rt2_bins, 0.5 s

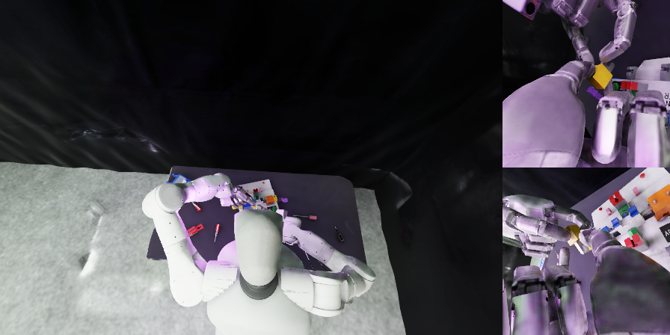R 375 21 208, 88 45 -18, 45 -89 -4, 24, tips -39 -78 198, -35 -108 196, -18 -75 99, 1 -78 91, 19 -87 80. L 394 31 203, -53 -78 -33, 43 9 -90, 20, tips -41 82 195, -41 111 196, -17 75 101, 3 76 93, 21 82 84. Camera -86 36 1324, 53 2 -85, 8 -100 2

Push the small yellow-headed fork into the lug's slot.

0 123 125 129 128 128 128 182 128 128 128 128 128 128 128 128 128 128 128 128 128 128 128 128 128 128 128 128 128 224 128 128 128 128 128 128 128 128 128 128 128 128 128 128 128
